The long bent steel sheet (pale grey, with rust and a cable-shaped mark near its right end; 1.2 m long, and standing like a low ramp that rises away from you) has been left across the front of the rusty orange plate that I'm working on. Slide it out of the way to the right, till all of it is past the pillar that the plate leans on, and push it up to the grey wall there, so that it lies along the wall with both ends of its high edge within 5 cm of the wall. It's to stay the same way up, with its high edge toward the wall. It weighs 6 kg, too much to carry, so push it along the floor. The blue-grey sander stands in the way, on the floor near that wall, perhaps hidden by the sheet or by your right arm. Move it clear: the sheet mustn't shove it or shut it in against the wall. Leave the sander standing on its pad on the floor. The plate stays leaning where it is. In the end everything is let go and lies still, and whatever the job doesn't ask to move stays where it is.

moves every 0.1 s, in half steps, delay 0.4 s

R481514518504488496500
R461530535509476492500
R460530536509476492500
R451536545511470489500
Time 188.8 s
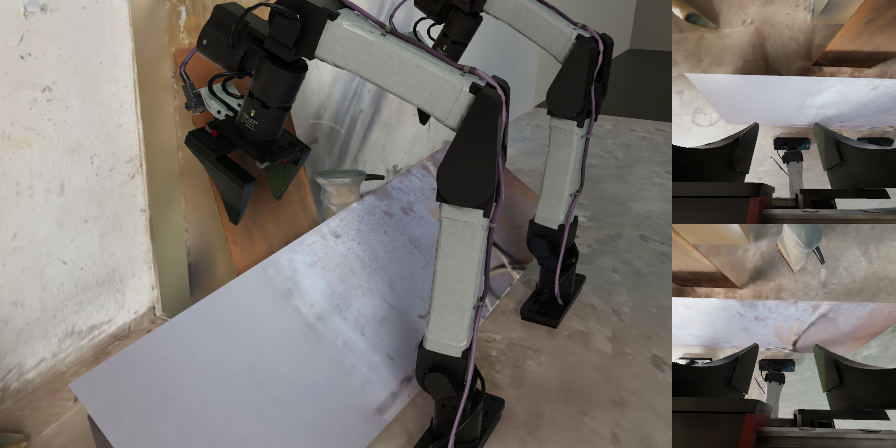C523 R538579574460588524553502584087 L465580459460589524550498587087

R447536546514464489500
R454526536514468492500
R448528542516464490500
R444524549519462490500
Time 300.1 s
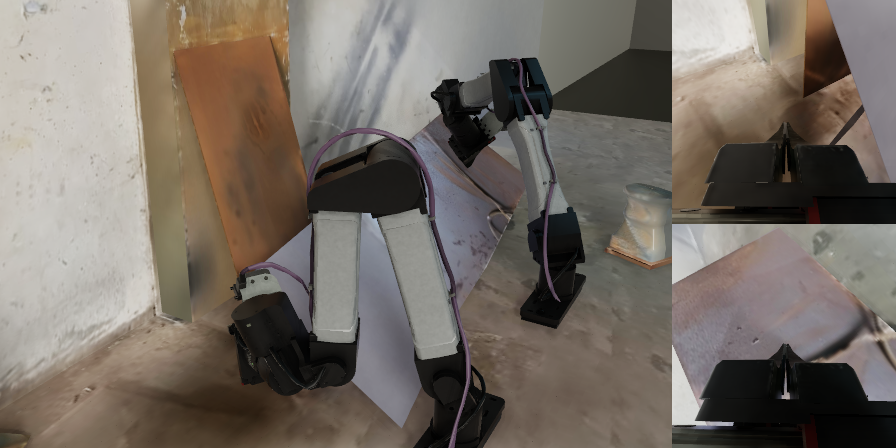C523 R577633669547566558535547419000 L457646475457522588589496545000

R497518494 L493496496500496506500
R497516494 L493496496500496506500
R497516494 L492496497500496506500
R497516494 L492498497500496506500
R497516494 L494498497
R497516494 L494498497
R496516496 L496500499
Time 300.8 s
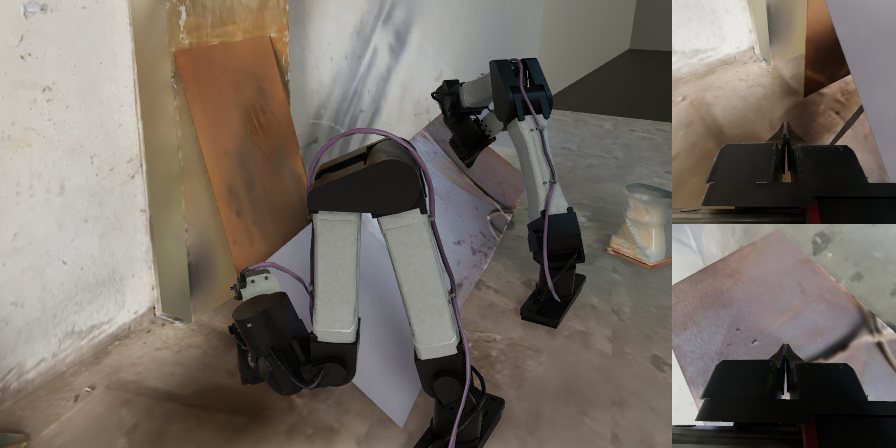C523 R577634669547566558535547419000 L457646475456522587589497545000

R497516494 L496500499
R497516494 L496500499
R497516494 L496500499
R497516494 L496500499
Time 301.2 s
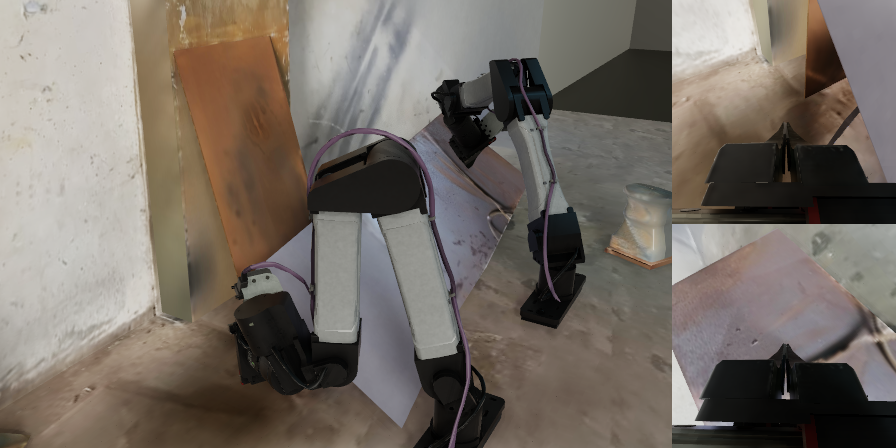C523 R577634669547566558535547419000 L457645475455522587589498546000

R497516494 L496500499
R497516494 L496500499
R499514496
R497514497
R497514497
R496514496
R497514497
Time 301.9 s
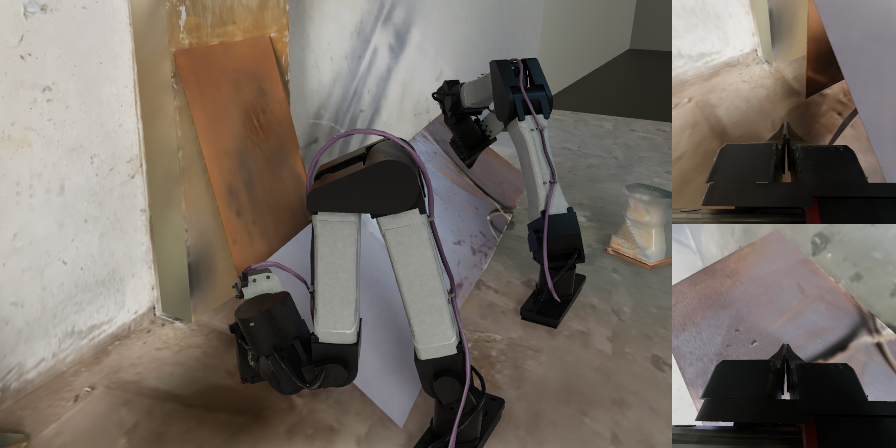C523 R577634669547567558534547419000 L457645475455521587589499546000

R497514497
R497514497
R497514497
R497514497
R497514497
R466520499497488506500 L520500514501512499500
R438528505497478514500 L541498530503524500500
R438530502497478514500 L539498529503522500500
R424536502497476520500 L550496538504530501500
R408542503497474525500 L562496546504536501500
R401546501495472527500 L569494551504540501500
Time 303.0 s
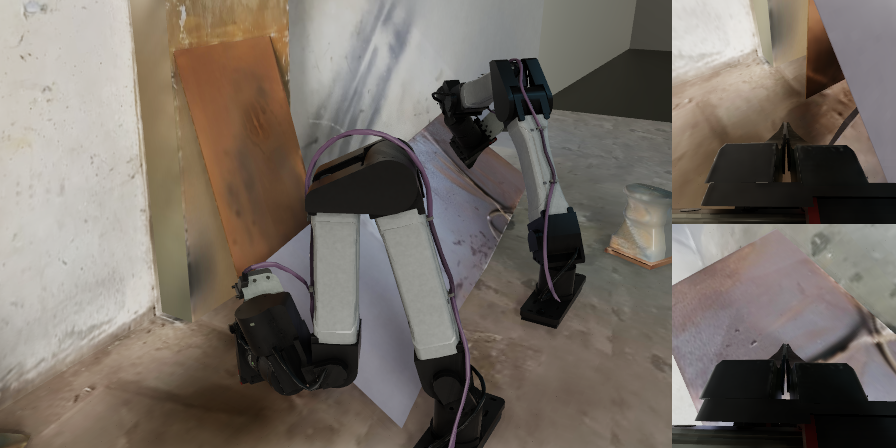C523 R577634669547566558535546419000 L456645475455521587589499546000

R395548501495470530500 L574494553506542503500
R395548504495470530500 L574494553506542503500
R394548505495470530500 L574494556506542503500
R394550508495470530500 L574494556506542503500
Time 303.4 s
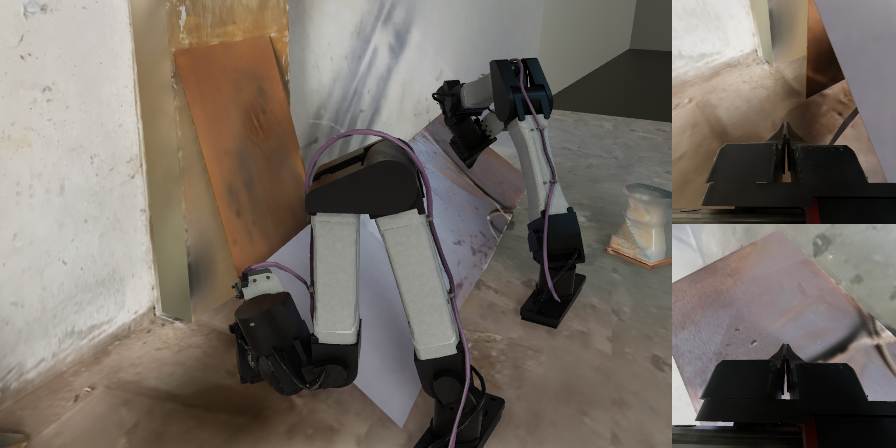C523 R577634669547566559536546419000 L456645475455521587589499546000

R395550510495470530500 L575494558506542503500
R394550511495470530500 L575494558504542504500
R394550514494470531500 L575492561504542504500
R392550515494470531500 L575492561504542507500
R392550515494470531500 L575492561504540507500
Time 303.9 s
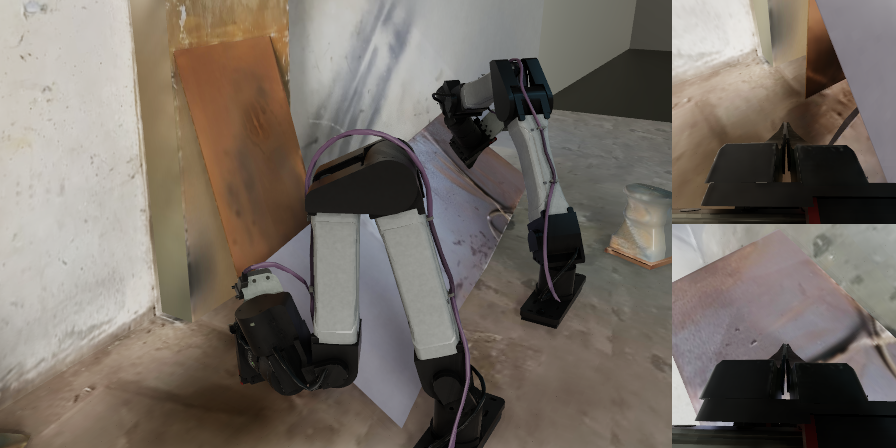C523 R577634669547566559537546419000 L457645475455521587589498546000

R392552512494472531500 L574492559504540507500
R394552511494472531500 L571492559503540509500
R394552511494472531500 L570492558503540509500
R394554511492472530500 L570492558503540509500
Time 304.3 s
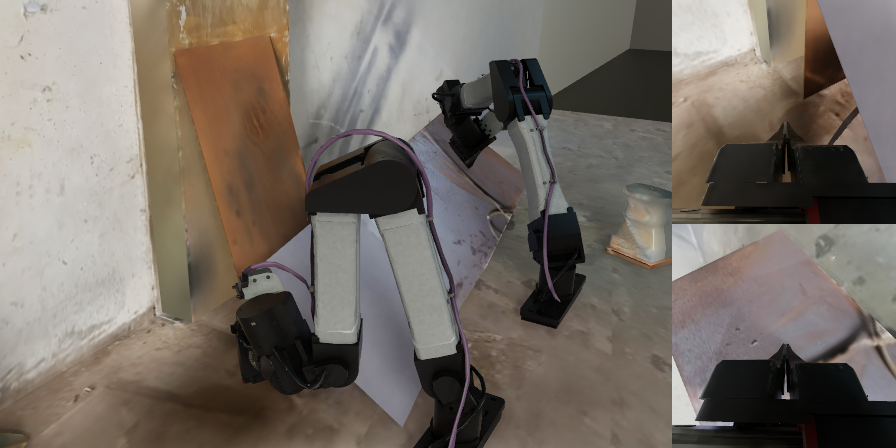C523 R577634670546566560538546420000 L458645476456521587589497546000

R394554511492472530500 L570492558503540509500
R394554511492472530500 L570492558503540509500
R394554508492472530500 L570492558503540509500
R500500500500500500500 L500500500500500500500
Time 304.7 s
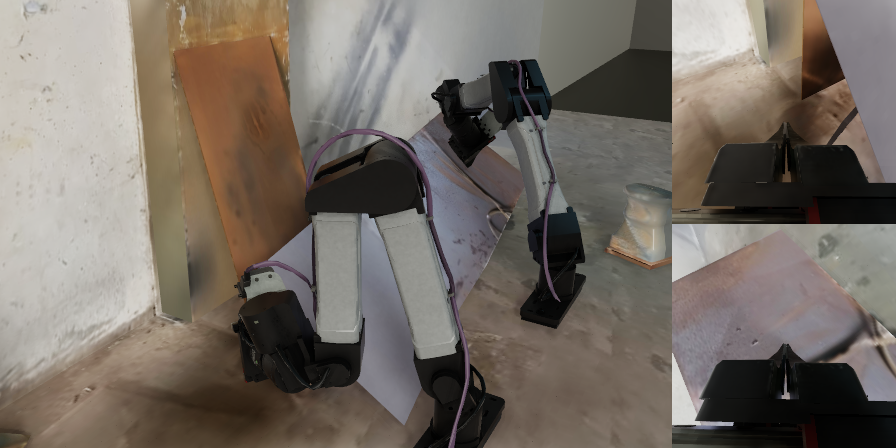C523 R577634672546565560538546420000 L458645477456521587589497546000

R500500500500500500500
R496502499 L503500503
R494502500 L504500504
R469516500497486511500 L522496520499514504500
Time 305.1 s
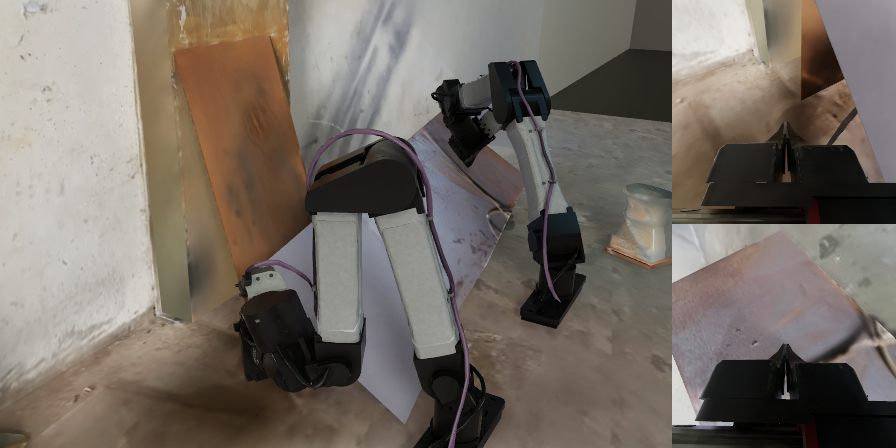C523 R577634672546565560538546420000 L458645477456521587589497546000

R443528499495474521500 L542494537500524508500
R429536499494470525500 L554492545501530507500
R417540497491468528500 L566492553503538509500
R410544496491470528500 L571490556503542509500
R404546496490470530500 L578490561503546509500
R404546499491470528500 L577490562503544509500
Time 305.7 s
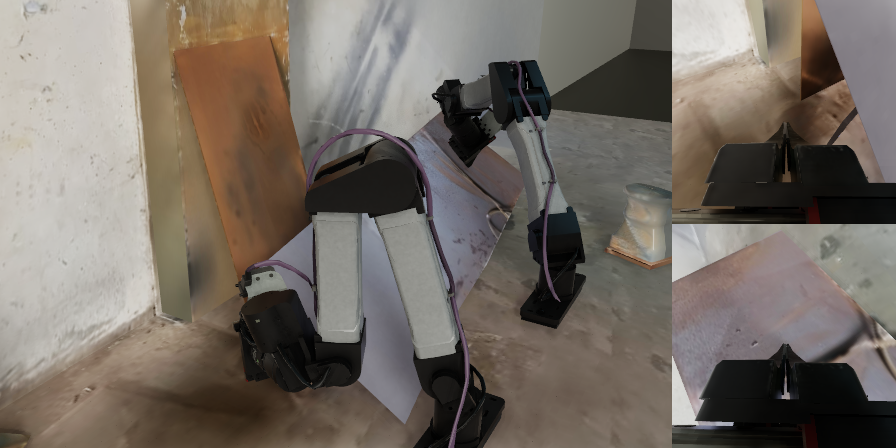C523 R577634672545565561539547421000 L458645477455521587589497546000

R405546500491470528500 L578490563503544509500
R404546501491470528500 L578490563504544510500
R405548503491470528500 L578490563503544511500
R405548503490470527500 L578490563503544511500
R405548503490470527500 L578490563503544511500
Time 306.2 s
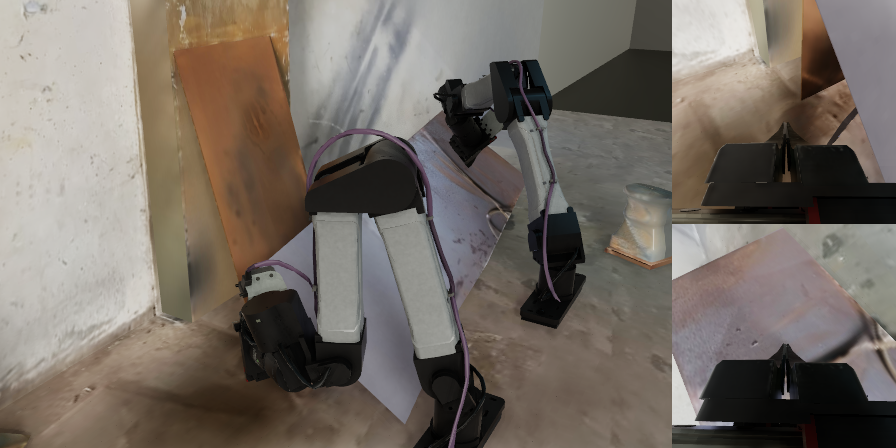C523 R577634672544566561540547421000 L458645477455521587589497546000

R405548503490470527500 L578490563503544511500
R405550500488472525500 L578490563503544511500
R407550501488472525500 L577490562503544511500
R407550501488472525500 L577490562501544513500
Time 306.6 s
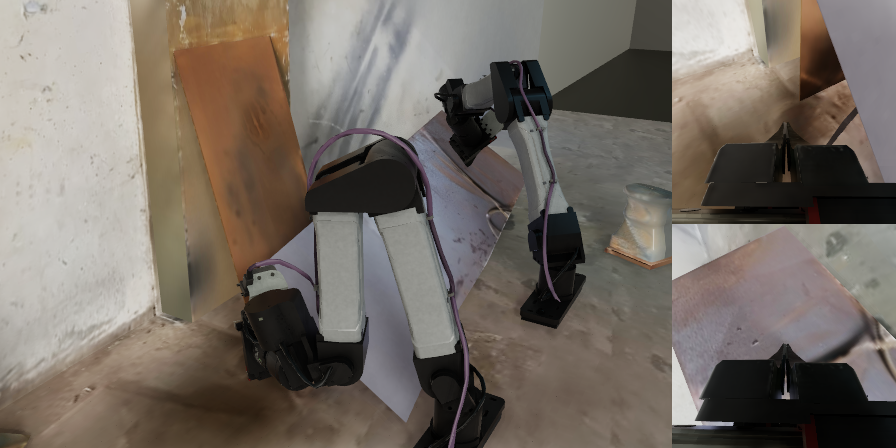C523 R577634674542566562540548422000 L459645478455521587588496547000

R407550499488472525500 L577490562501544513500
R407552499488472525500 L577490562503544511500
R407552499487472524500 L577490562503544511500
R407552499487472524500 L577490562503544511500
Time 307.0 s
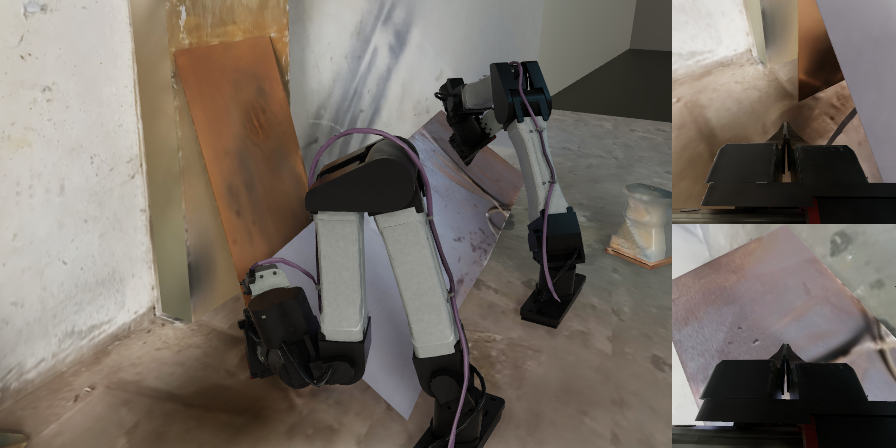C523 R577634675542566563541548422000 L460645479455521587588496547000

R408554497487474524500 L577490562503544511500
R408554497487474524500 L575490561503544511500
R410554496487474524500 L575490561503544511500
R410554496487474524500 L575490561503544511500
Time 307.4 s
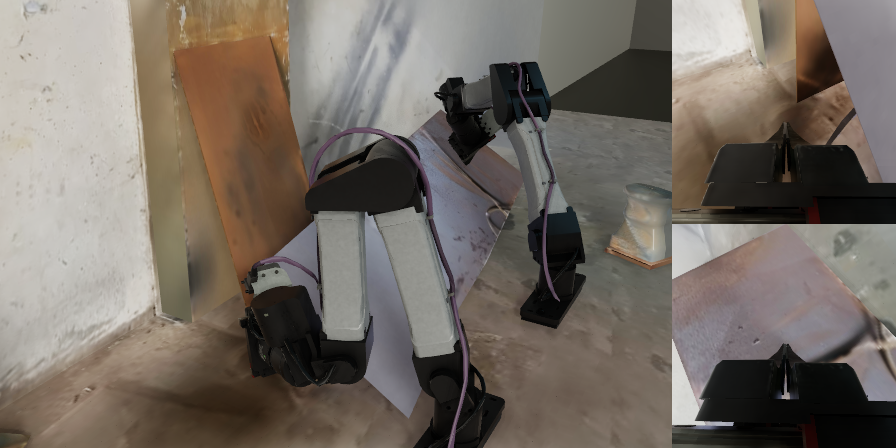C523 R576634676541566563541548423000 L460645480454521586588497547000

R410556496487474524500 L575490561503544511500
R410556496487474524500 L575490561503544511500
R410556496487474524500 L575490561503544511500
R410558496486474522500 L575490561503544511500
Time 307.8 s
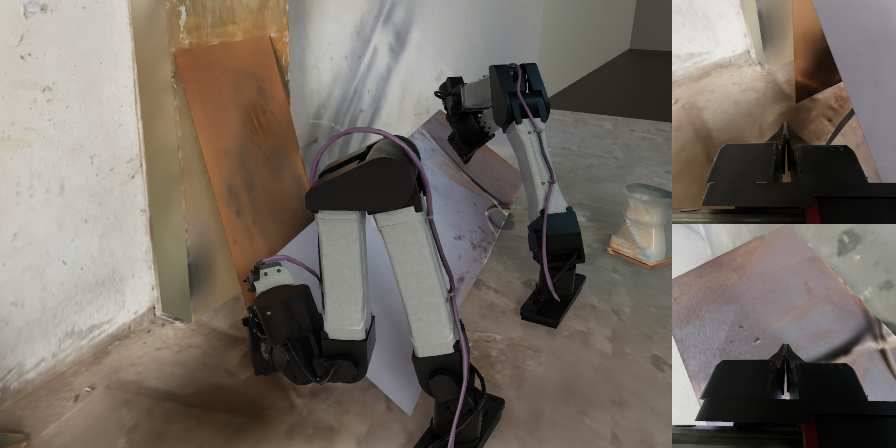C523 R576634677540566563541549423000 L460645480454521586588497548000

R410558496486474522500 L575490561503544511500
R410558496486474522500 L575490561503544511500
R411560494486474522500 L575490561503544511500
R411560494486474522500 L575490561501544510500
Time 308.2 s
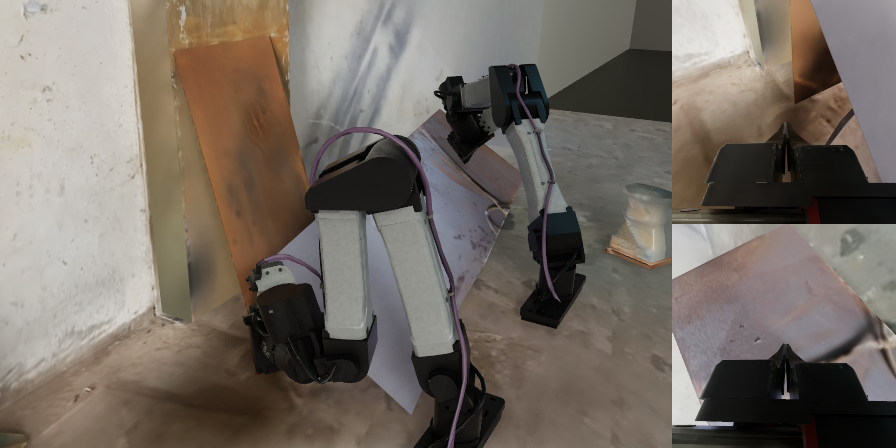C523 R576633678540566564542549423000 L461645481454521586588497548000

R411560494486474522500 L575490561501544510500
R411560494486474522500 L575490561501544510500
R411560494486474522500 L575490561501544510500
R500500500500500500500 L500500500500500500500
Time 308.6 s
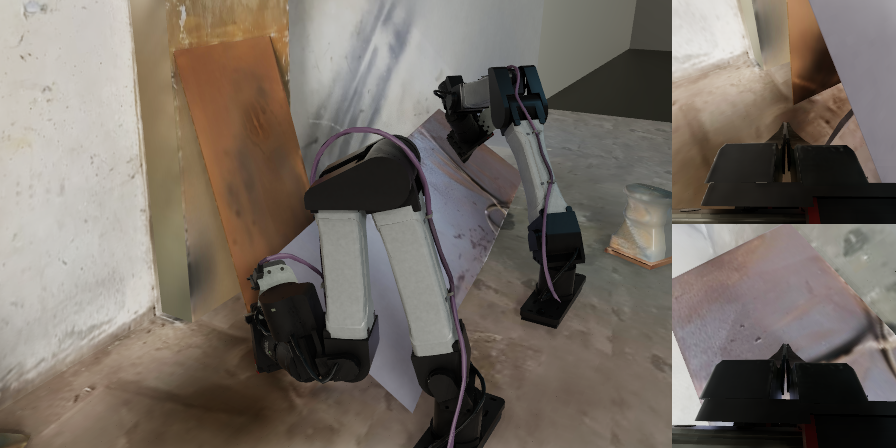C523 R576633680540566564542549424000 L461645482454521586588498548000

R500500500
L504500504
R496504499 L504500504
R506476494 L515496516500512503500
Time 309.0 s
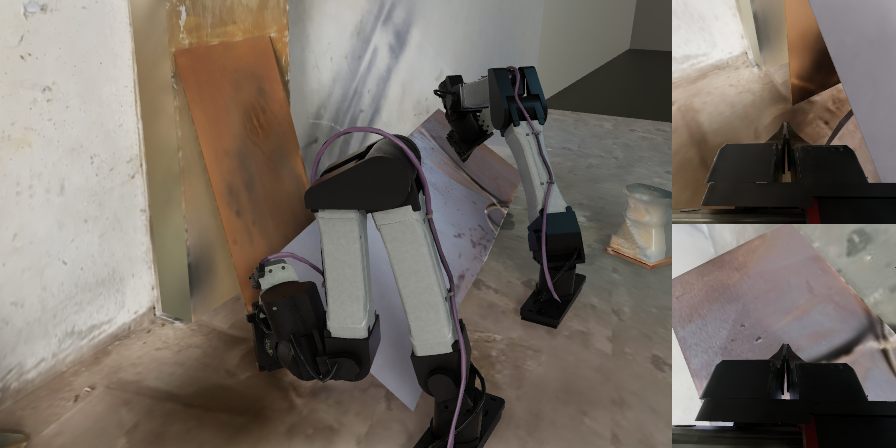C523 R576633680539566564542549424000 L462645482453521586588498548000

R517448489 L529492527501520504500
R526422486 L539488537503528506500
R520420486 L539488537503528506500
R515396475503488497500 L550486546503534509500
R509372466507480493500 L560482553504542510500
R495366449509468489500 L564482558505544511500
R487364440510460485500 L570480560505548511500
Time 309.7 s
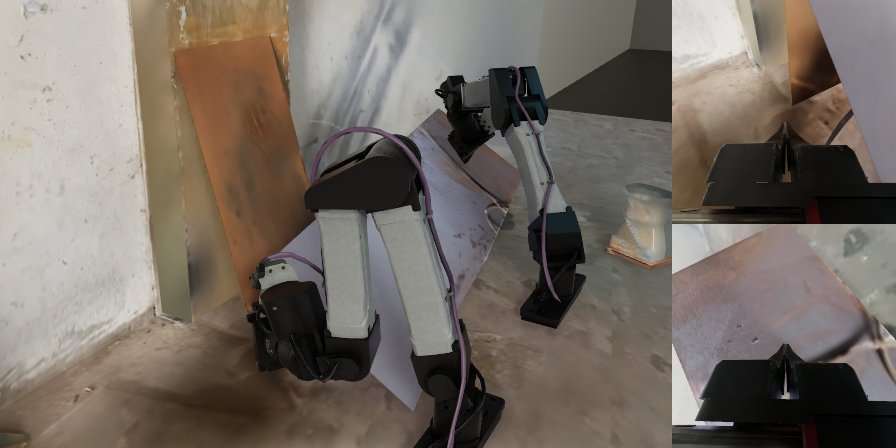C523 R577635678538569561543545422000 L462645482453521586588497548000

R489362469520470489500 L570480560505548511500
R485362479526466489500 L571480565505548511500
R475368477526462489500 L574480568505548511500
R468372461524454488500 L577480573504548513500
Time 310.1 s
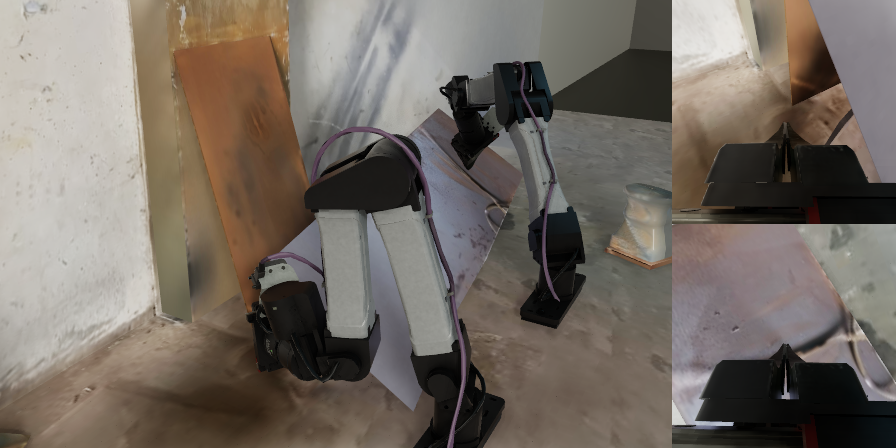C523 R577635667533576556555533423000 L462645482453521586588497548000

R460364464527450488500 L578480575504548513500
R457362467529446486500 L581480575504548513500
R458364465529446486500 L579480573504548513500
R500500500500500500500 L500500500500500500500
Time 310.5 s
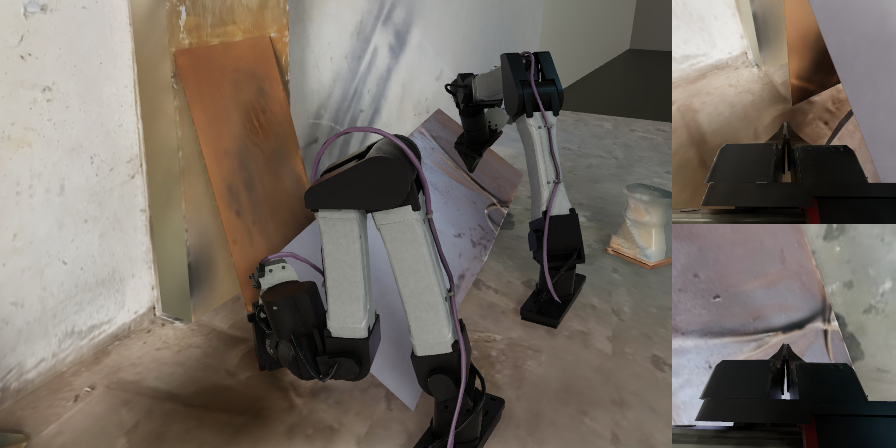C523 R576634657526579555570524433000 L462645483453521586588497548000

R500500500500500500500
R504496510503506500500 L497500494
R504454510513502502500 L499500496
R501434518518504502500 L499500496
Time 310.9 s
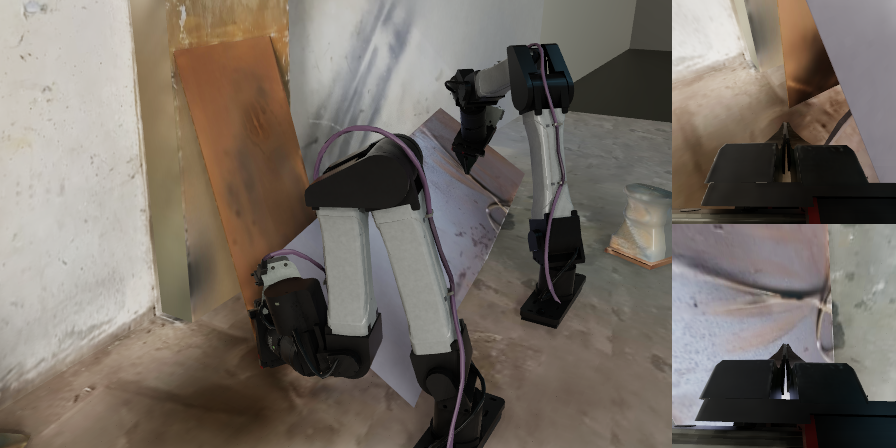C523 R570634646516582555585517450000 L462645485454521586588498548000

R501434518518504502500
R501434518518504502500
R504434518518504502500
R506408503517494500500 L514494512501512504500
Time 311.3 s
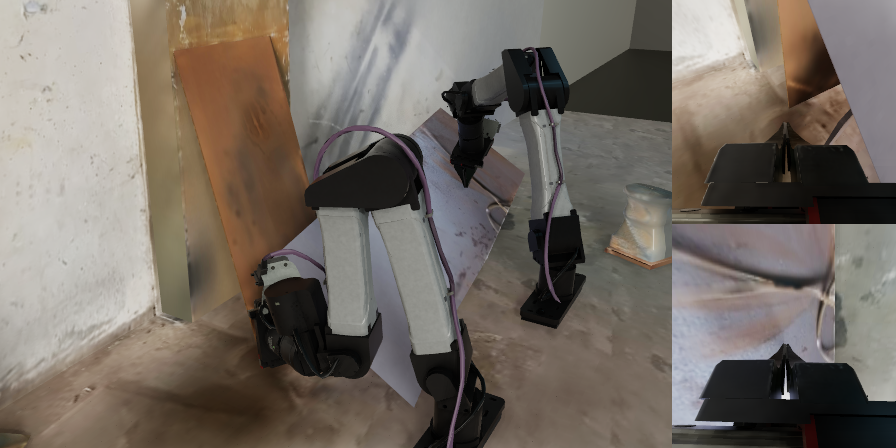C523 R571639645517584551585514449000 L462645485454521586588497548000

R506384489516482499500 L525490523503520506500
R507360476516472496500 L535486533503528509500
R509366486518478496500 L532486530503526509500
R513364485517476495500 L539484535503530509500
R516366479514474495500 L547482540504536510500
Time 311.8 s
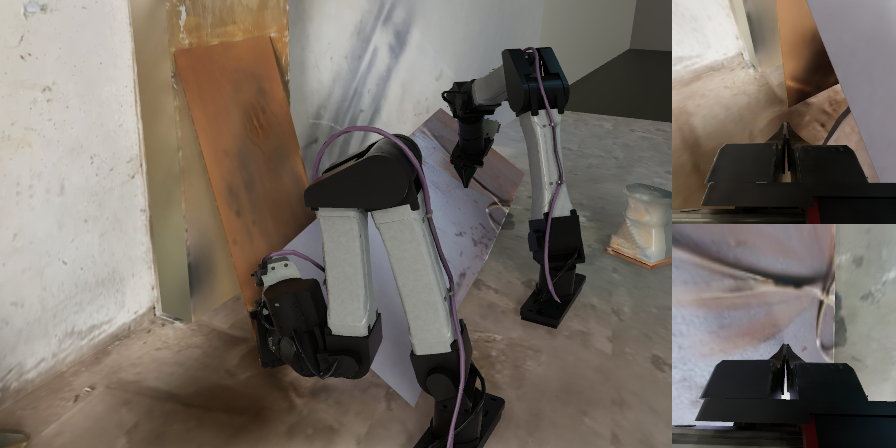C523 R570638643516586549586512451000 L463645485455521587588497547000

R516354473514470495500 L553482546504540510500
R514362483518476496500 L553482546504540510500
R510360479520472495500 L557480548505542511500
R510364470517468495500 L561478552505544511500
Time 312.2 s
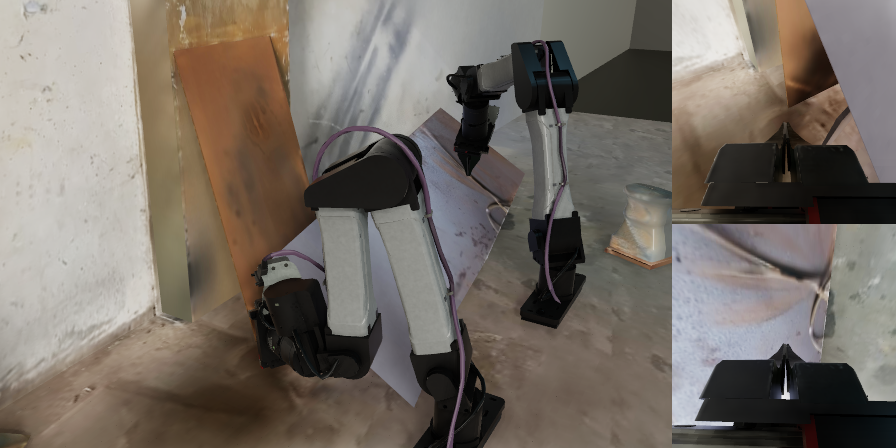C523 R571628638510587549592510463000 L463645485455521587588498547000

R509368466516468493500 L564478555505546511500
R499374456516462493500 L566478556505546511500
R487388443514456492500 L567478558505546511500
R474404433513448490500 L568478562505546511500
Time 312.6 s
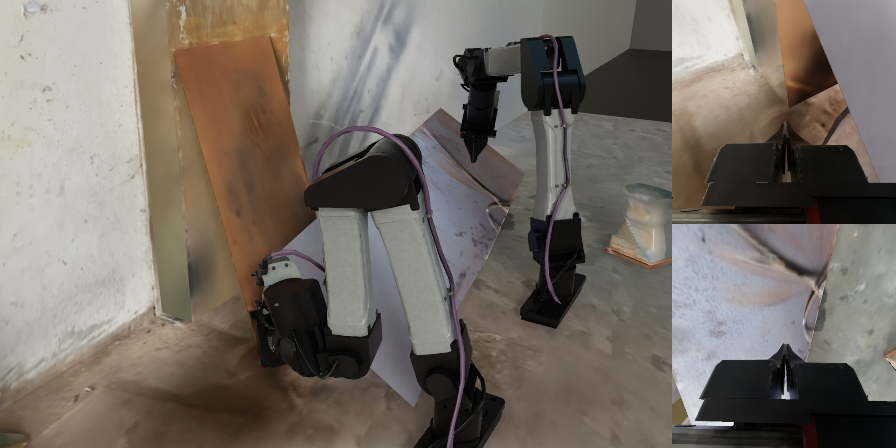C523 R571618633505587549597507477000 L463645485455521587588498547000

R464414429511444489500 L570478563505546511500
R456424426511442489500 L571478565505546511500
R457434422509442489500 L574478568505546511500
R460442419509444489500 L574478570505546511500
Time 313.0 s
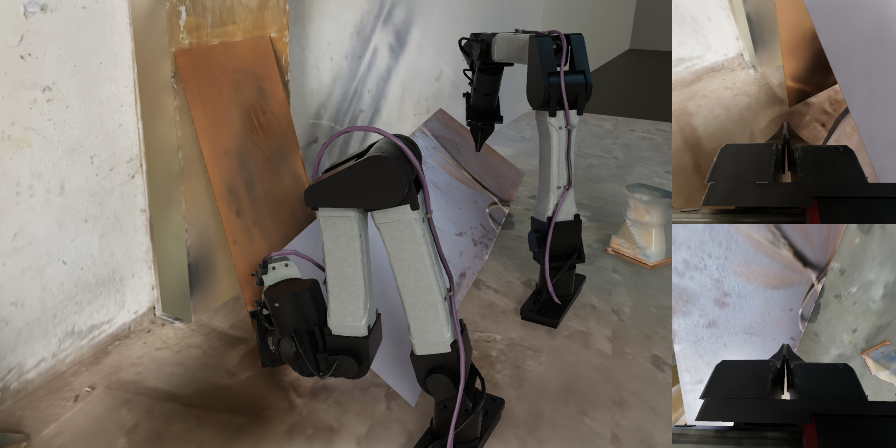C523 R571609625499589546600504495000 L463645485455521587588498547000

R463444419507444490500 L575478572505546511500
R463444419507444490500 L579478573505548511500
R464442420509444492500 L579478573505548511500
R464444420509444492500 L581478575505548511500
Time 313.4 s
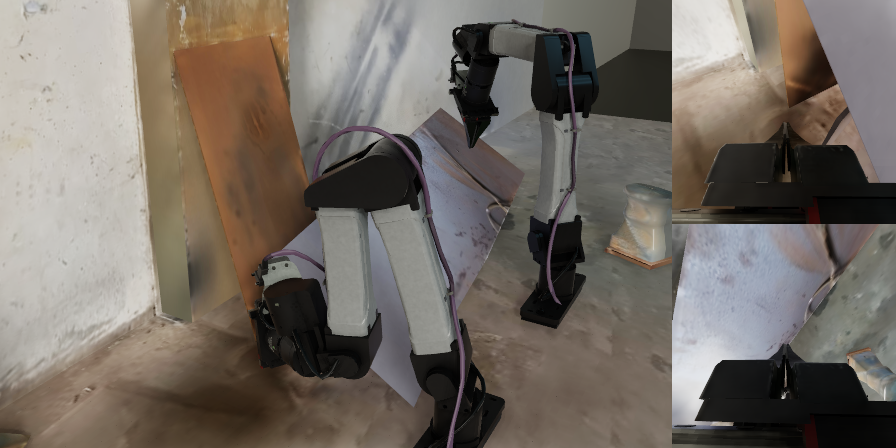C523 R563605613490590542597499524000 L462645485454521586588499547000

R466444419507444493500 L582478573505548511500
R466446419507444493500 L582478573504548510500
R467446420507446493500 L582478573504548510500
R467442420509446494500 L582478571504548510500
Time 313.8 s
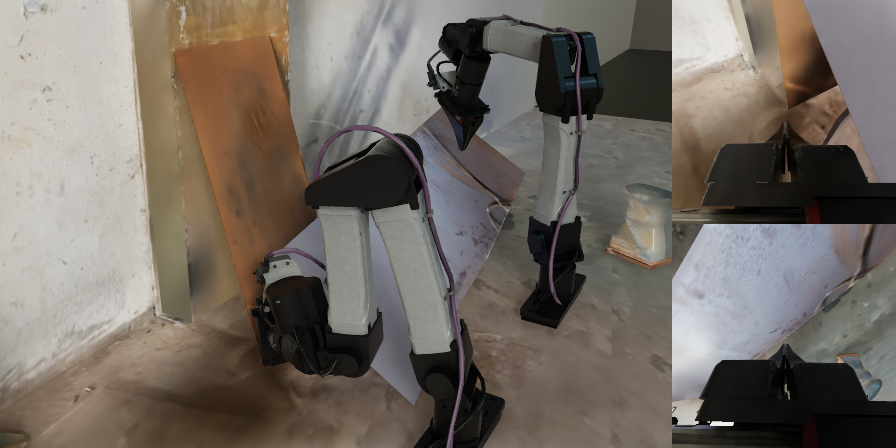C523 R557603601484593534586496551000 L463645486454521586588499548000

R467438423509446497500 L584478572505548511500
R469434425510446499500 L584476572505548511500
R469434425508446500500 L584476572505548511500
R471440425508446500500 L584476572505548511500
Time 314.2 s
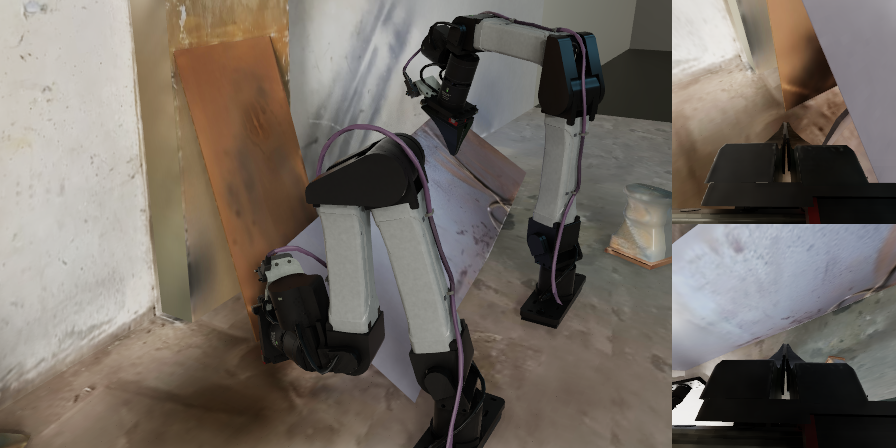C523 R550603589482596523567494574000 L463645488454521586588499547000

R474446425508448500500 L584476572505548511500
R481454426511448500500 L584476572505548511500
R486458430514448500500 L584476572505548511500
R494464436518448505500 L584476572505548511500
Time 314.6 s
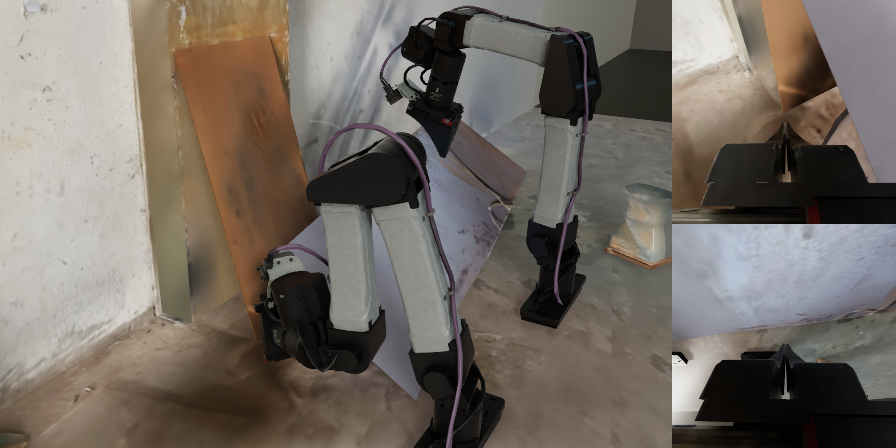C523 R543599577481597515543494590000 L464645489454522586588499547000

R502468439523448506500 L585474571505548511500
R509476441527448507500 L587474572505548511500
R505478448528448509500 L587474572504548513500
R501480455530448510500 L587474572504548513500
